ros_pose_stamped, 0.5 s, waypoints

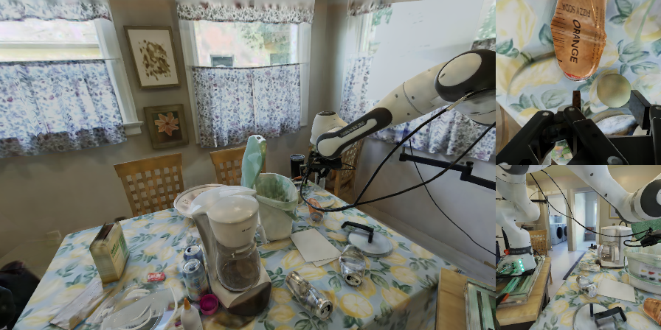R 628 -409 169, 19 -13 -97, 77 63 7, 53. Camera 230 476 639, 63 -69 -36, -75 -65 -6
pose: {position: {x: 0.6284, y: -0.4089, z: 0.1686}, orientation: {x: 0.430, y: 0.895, z: -0.016, w: 0.116}}
gripper: {position: 0.0527}

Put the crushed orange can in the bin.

pose: {position: {x: 0.6415, y: -0.4371, z: 0.0534}, orientation: {x: 0.454, y: 0.878, z: 0.040, w: 0.143}}
gripper: {position: 0.0878}
